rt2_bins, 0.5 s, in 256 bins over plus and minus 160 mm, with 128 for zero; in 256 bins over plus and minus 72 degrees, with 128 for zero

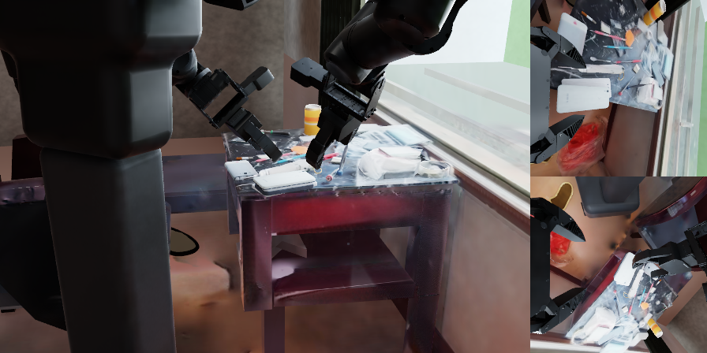R 324 -280 133, 37 37 -85, 92 -25 29, 94. L 418 -106 83, 51 -40 -76, -62 -79 0, 94. Camera -676 -669 484, 83 44 -34, 47 -88 0

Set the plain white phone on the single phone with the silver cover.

0 128 128 128 128 128 128 0 127 120 121 128 128 128 0
